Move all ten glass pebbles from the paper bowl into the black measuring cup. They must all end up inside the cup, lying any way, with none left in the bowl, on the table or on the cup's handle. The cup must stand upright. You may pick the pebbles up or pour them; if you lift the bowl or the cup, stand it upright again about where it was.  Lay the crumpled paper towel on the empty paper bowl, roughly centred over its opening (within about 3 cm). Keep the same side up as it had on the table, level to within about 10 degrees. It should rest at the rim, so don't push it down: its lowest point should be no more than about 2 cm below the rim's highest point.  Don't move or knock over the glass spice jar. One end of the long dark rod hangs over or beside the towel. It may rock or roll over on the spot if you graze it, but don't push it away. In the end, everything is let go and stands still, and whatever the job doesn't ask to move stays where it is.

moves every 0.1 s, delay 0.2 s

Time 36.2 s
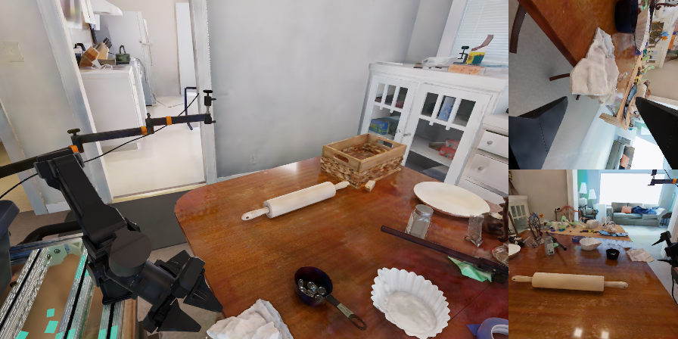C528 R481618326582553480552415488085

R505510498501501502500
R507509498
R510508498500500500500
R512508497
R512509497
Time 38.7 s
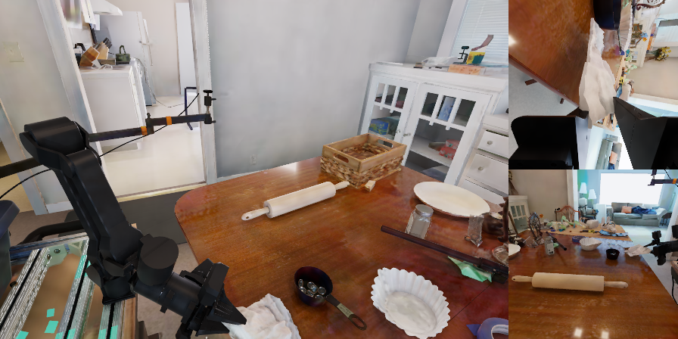C528 R495618322589541479540409490019

R500500499500500500481
R508485498499500495490
R517468496497500489490
R523460495497500488490
R524461494498500490490
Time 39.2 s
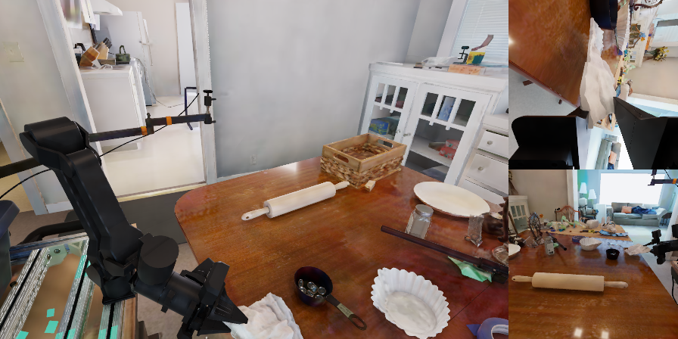C528 R499613322591534479534406492019

R515478497499500494490
R505493499
hold
hold
hold
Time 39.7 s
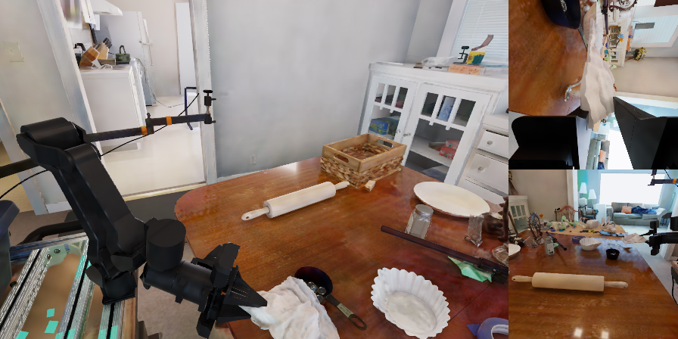C528 R505603320594525478525403494019

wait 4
R502499500
R509497499500500501490
R519493498501499502490
R528490496501499502490
R536489498502499503490
R543487500502499503490
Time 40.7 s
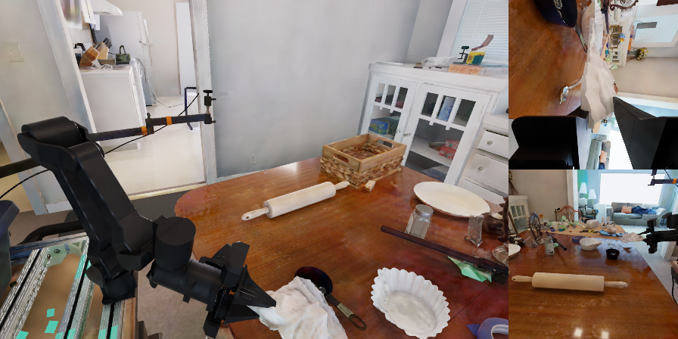C528 R512601319594528479527404493019

R549488502502499504490
R553489506502499505490
R555490510501499505490
R556492514501498505490
R555494518501498504490
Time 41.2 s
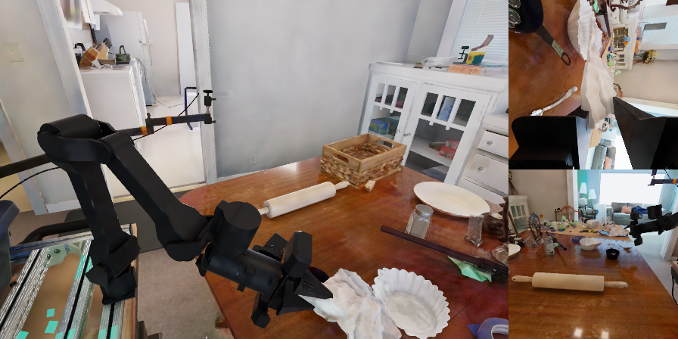C528 R536596321592535481534407491019

R552496520501499504490
R548498523500499504490
R543500524500499504490
R536502524500499504490
R529501521
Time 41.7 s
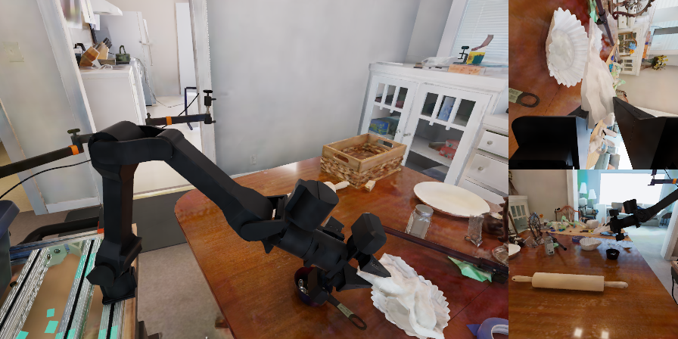C528 R562595331589542484542409492019

R520501516500499502490
R512501509
R505500504
R501500502
hold
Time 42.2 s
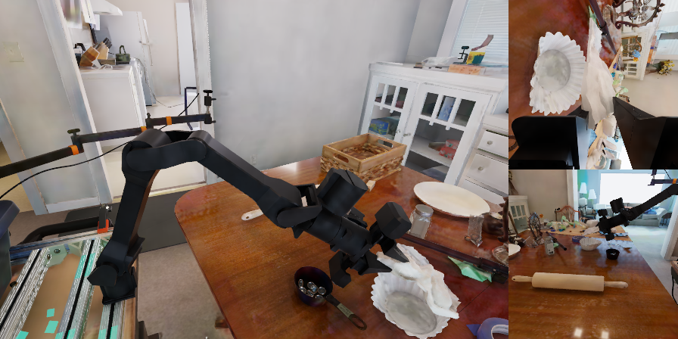C528 R571596338588545485545411492019

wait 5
R501504500499500499490
R502515500498500497490
R501523499497499495490
R500520499498499496490
R500508500
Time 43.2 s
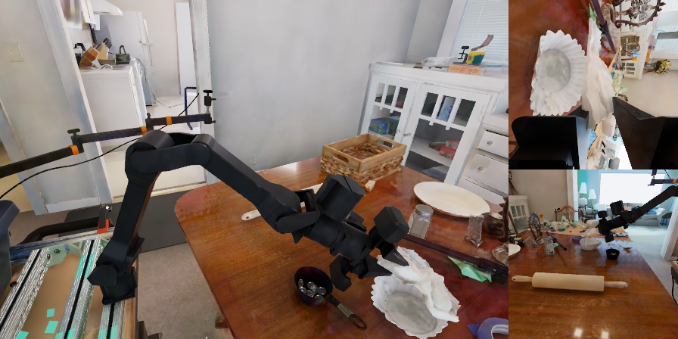C528 R571601338590542484541409494019

hold
hold
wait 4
R500500499500500500540
R500500499500500500540
R500500500500500500540
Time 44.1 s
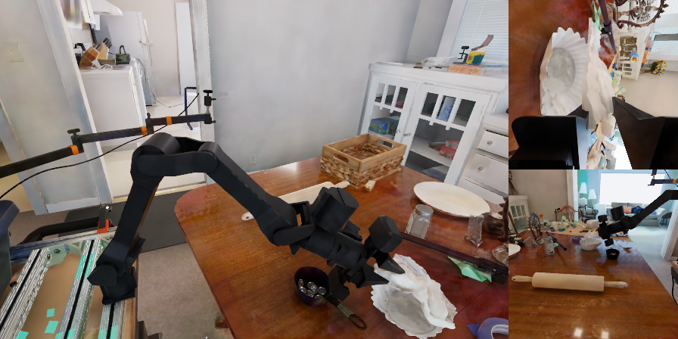C528 R571603337590540484540408495023

R500500501500500500540
R500501500500500500521
R500500500500500500510
hold
hold
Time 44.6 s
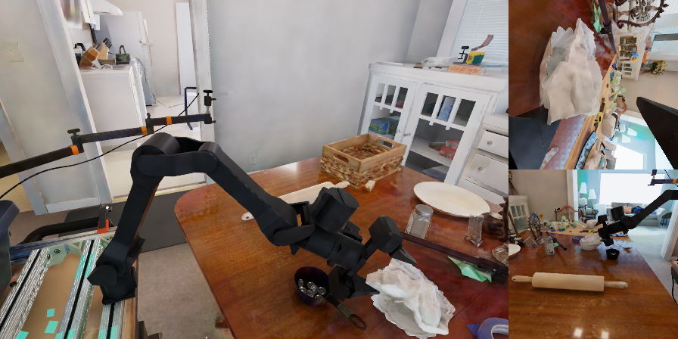C528 R571603337590540484539408495085

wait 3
R499503500
R498504499
R492504501500500502500
R488502502500500504500
R485501503501500505500
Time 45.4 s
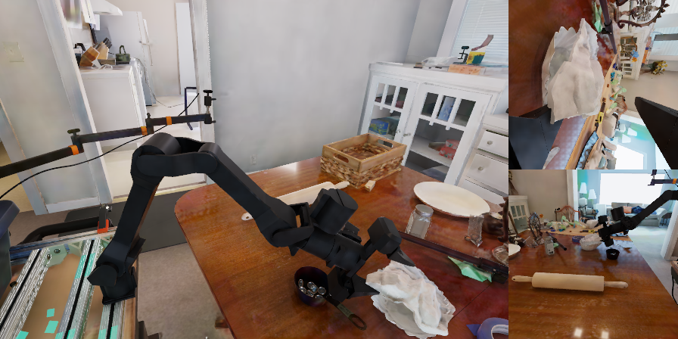C528 R570605337590541484541409495083

R485501504501500505500
R488501503501500504500
R489500502501500504500
R487501502501500504500
R485502502501500505500
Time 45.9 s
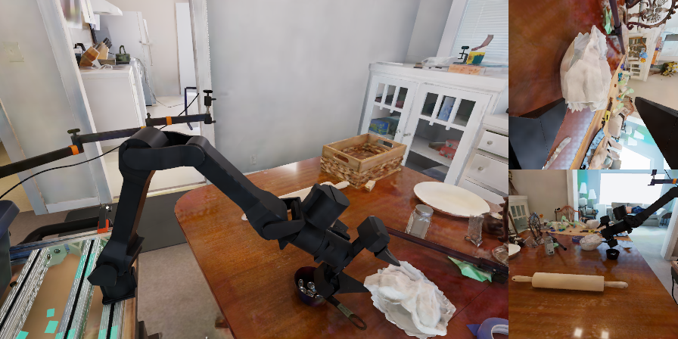C528 R563605339586548485548412494083

R485501503501500504500
R488500502501500504500
R478484504
R468466506
R478473505
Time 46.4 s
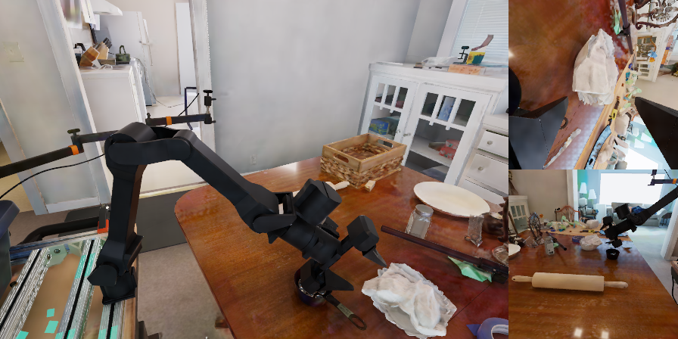C528 R555604340583555485554416492083

R493491502
hold
hold
hold
hold
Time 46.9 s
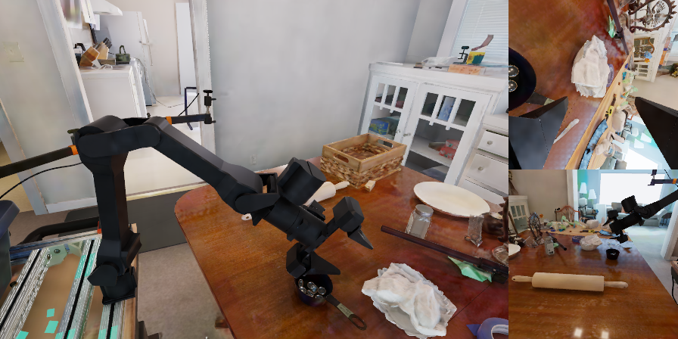C528 R550596342583554486554416493083

hold
hold
hold
hold
hold
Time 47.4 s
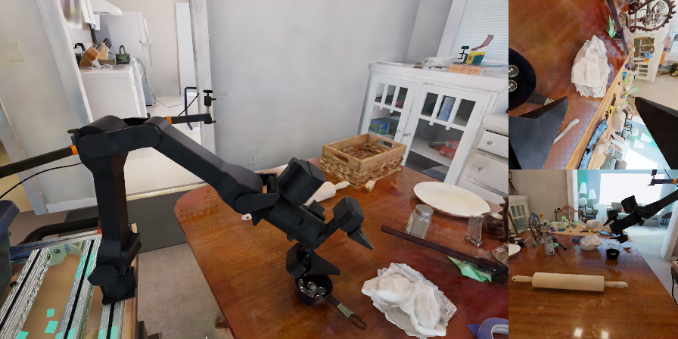C528 R550597342583554486553416493083

hold
hold
hold
hold
hold
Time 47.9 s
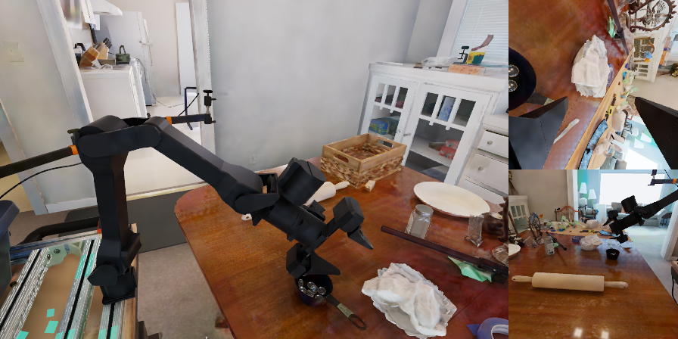C528 R550597342583554486554416493083

done
